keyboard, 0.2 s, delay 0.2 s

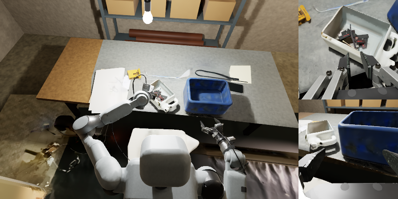R 380 1041 520, -24 30 93, 97 4 24, 100. L 12 1052 725, 22 78 59, 94 -2 -33, 21. Camera 1240, -1 84 55, 100 1 0

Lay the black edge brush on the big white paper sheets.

L> d11 f5 w8 k2 x1
